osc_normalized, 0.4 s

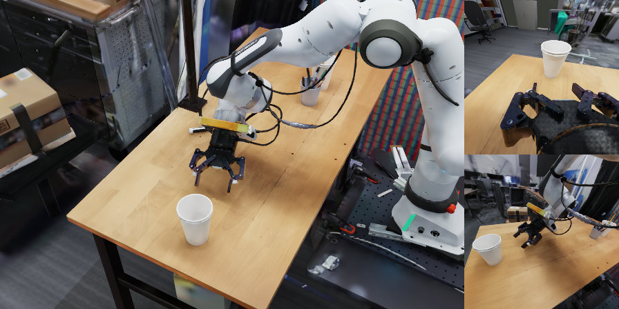R 475 353 66, -29 82 -49, 94 35 2, 83. Camera -50 1011 989, 42 -60 -69, -82 -57 0

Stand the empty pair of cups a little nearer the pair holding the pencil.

[0.001, 0.036, -0.011, 0.023, 0.009, -0.002, -0.99]
